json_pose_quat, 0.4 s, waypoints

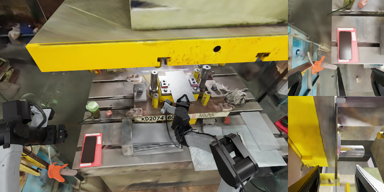R 494 -243 220, 92 -40 -2, 3 1 100, 51. L 274 359 308, 46 1 -89, 2 -100 1, 98. Camera -47 9 870, 67 -4 -74, -7 -100 -1
{"right": {"position": [0.494, -0.243, 0.220], "rotation": [0.589, 0.593, 0.398, 0.378], "gripper": 0.051}, "left": {"position": [0.274, 0.359, 0.308], "rotation": [0.000, 0.971, 0.013, 0.237], "gripper": 0.098}}

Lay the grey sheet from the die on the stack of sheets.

{"right": {"position": [0.494, -0.243, 0.221], "rotation": [0.589, 0.593, 0.397, 0.379], "gripper": 0.000}}
